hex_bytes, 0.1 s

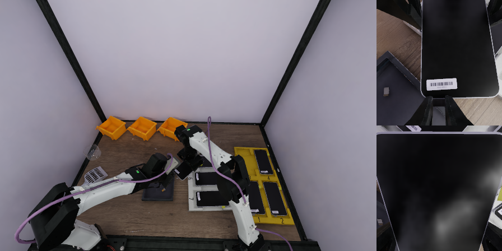R 18 755 432, 0 100 -1, 69 -1 -72, 76. L -66 750 380, 50 74 45, 68 -1 -74, 11. Camera 859, 1 73 69, 100 -1 0

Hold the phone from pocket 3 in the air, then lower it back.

8008008008008008009A3806801805800800800FFF
